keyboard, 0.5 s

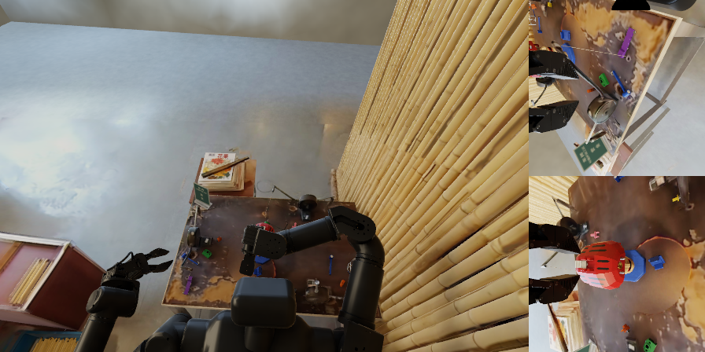R -1 984 524, 14 84 53, -97 0 26, 36. L -393 1055 447, 46 71 54, -51 -29 81, 36. Camera 1261, 2 75 66, 100 -2 0

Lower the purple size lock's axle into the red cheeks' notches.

R> x1 L> a9 f44 s34 k2 q16 l3
